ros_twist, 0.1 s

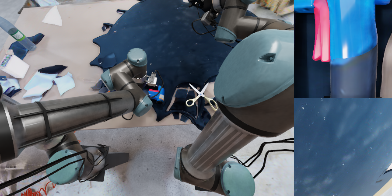R 781 -217 284, 69 31 -65, 14 83 54, 88. L 394 78 50, -3 7 -100, -99 14 4, 48. Camera 70 -23 741, 39 7 -92, 7 -100 -5

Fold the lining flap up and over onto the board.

right_twist: {linear: {x: 0.000, y: 0.000, z: 0.000}, angular: {x: 0.00, y: 0.00, z: 0.00}}
right_gripper: {position: 0.088}
left_twist: {linear: {x: 0.014, y: 0.002, z: -0.038}, angular: {x: 0.02, y: -0.11, z: -0.02}}
left_gripper: {position: 0.008}
